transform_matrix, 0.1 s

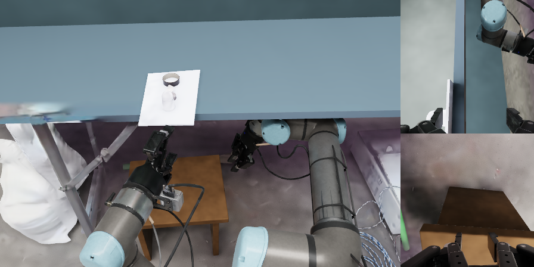R 589 -257 344, 5 46 -89, -99 10 0, 40. L 441 -36 678, 80 -60 0, 0 1 -100, 87. Camera -109 38 1233, 69 -18 -70, -28 -96 -3
right matrix: -0.094 -0.995 0.045 0.589 -0.884 0.105 0.456 -0.257 -0.458 0.003 -0.889 0.344; gripper: 0.040
left matrix: -0.602 0.001 0.798 0.441 -0.798 0.006 -0.602 -0.036 -0.005 -1.000 -0.003 0.678; gripper: 0.087

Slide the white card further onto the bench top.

right matrix: -0.094 -0.995 0.044 0.589 -0.884 0.104 0.456 -0.257 -0.458 0.004 -0.889 0.344; gripper: 0.039
left matrix: -0.600 0.004 0.800 0.441 -0.800 0.004 -0.600 -0.035 -0.005 -1.000 0.001 0.675; gripper: 0.088
